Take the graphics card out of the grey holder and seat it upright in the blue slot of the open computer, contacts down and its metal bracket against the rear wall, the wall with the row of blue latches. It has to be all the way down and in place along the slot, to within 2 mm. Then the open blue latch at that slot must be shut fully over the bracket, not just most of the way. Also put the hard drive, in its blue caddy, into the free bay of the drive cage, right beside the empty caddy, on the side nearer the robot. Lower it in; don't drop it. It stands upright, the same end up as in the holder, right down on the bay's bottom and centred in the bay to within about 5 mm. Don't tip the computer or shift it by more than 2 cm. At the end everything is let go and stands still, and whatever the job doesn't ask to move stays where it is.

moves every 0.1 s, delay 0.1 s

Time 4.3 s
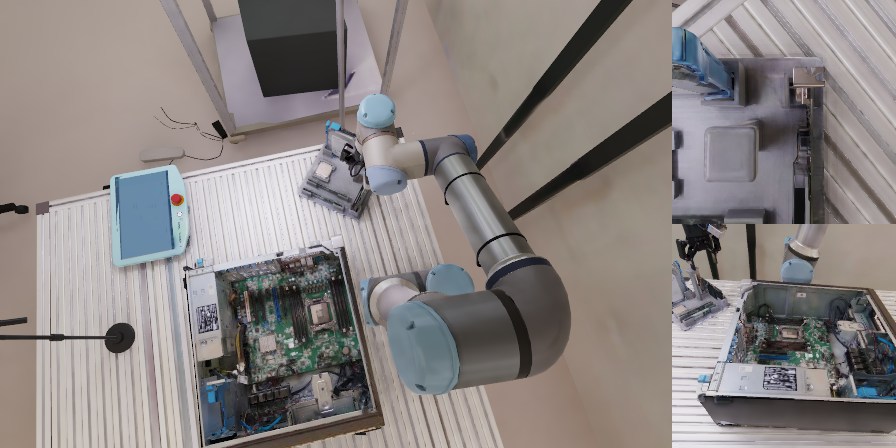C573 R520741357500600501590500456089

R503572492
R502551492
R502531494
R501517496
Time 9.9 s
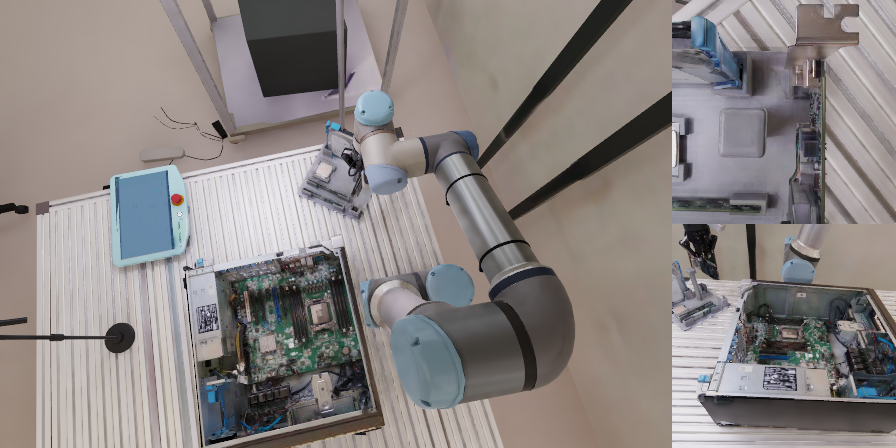C573 R517731354500600500591500458015

R493433477
R496459484
R498479491
R499490495
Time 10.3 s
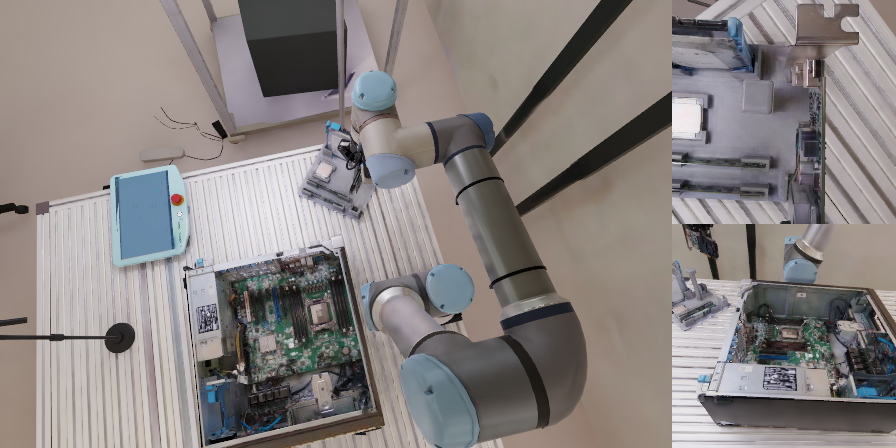C573 R516712348500600500592500460015

R499496497
R499498499
hold
hold
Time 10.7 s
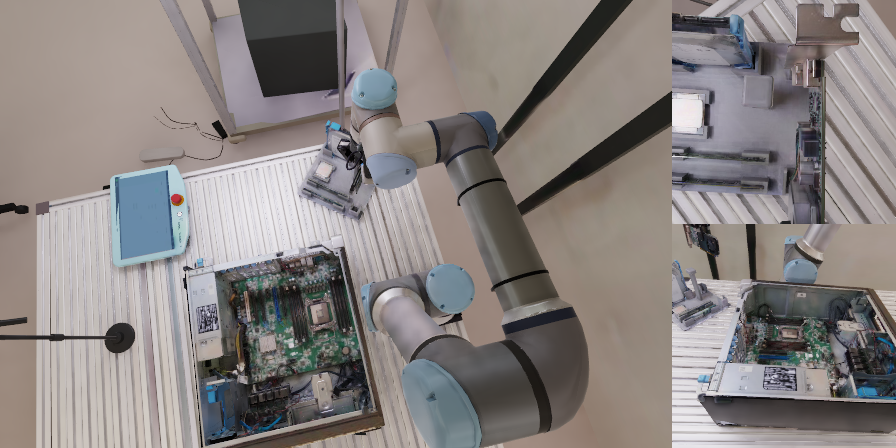C573 R515710347500600500592500461015

hold
R500502501
R500502501
hold
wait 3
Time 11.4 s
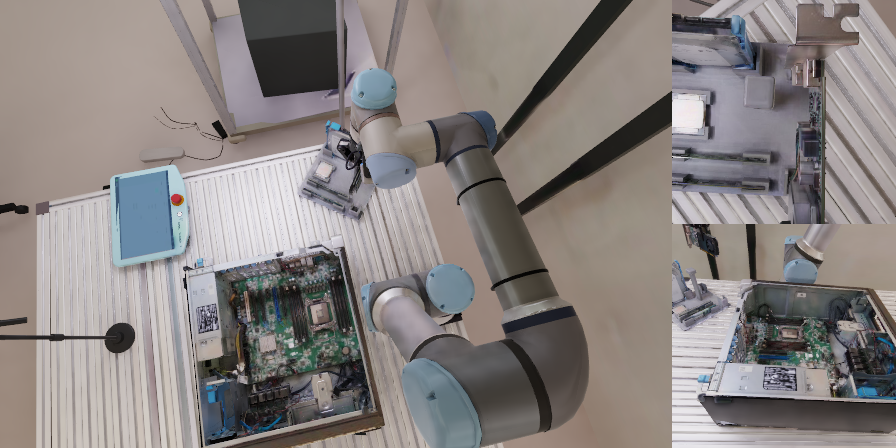C573 R515710348500600500592500461015

hold
R497500498
R488499494499498500490
R474499488499495500490
R458499479499492500490
R441498468499488501490
